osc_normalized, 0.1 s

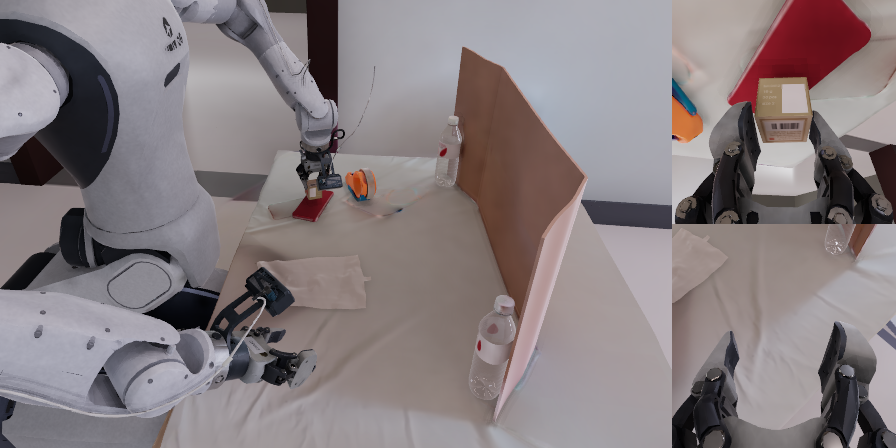R 377 -274 229, 59 63 -50, 73 -69 0, 74. L 270 475 74, -8 15 -98, -90 -44 0, 46. Camera 507 -775 827, -11 81 -57, 99 14 0

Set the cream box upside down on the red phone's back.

[0.000, 0.000, 0.000, 0.000, 0.000, 0.000, -0.19, -0.002, 0.001, -0.003, 0.000, 0.000, 0.000, 0.35]
